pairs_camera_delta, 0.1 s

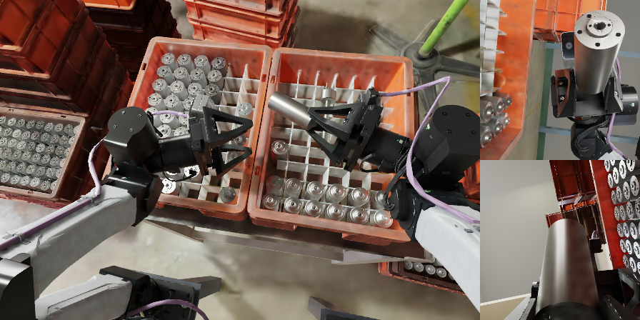R 123 -65 484, -85 -41 31, 5 54 84, 34. L 8 -36 512, 98 -19 7, -3 -45 -89, 86. Camera 666, -10 -35 -93

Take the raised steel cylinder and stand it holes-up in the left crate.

R: position x=-16 y=+35 z=-28 rotation rx=+10.1 ry=-4.8 rz=-15.7 grip=-16 | L: position x=+19 y=-9 z=-32 rotation rx=+5.7 ry=+7.1 rz=+7.0 grip=+1
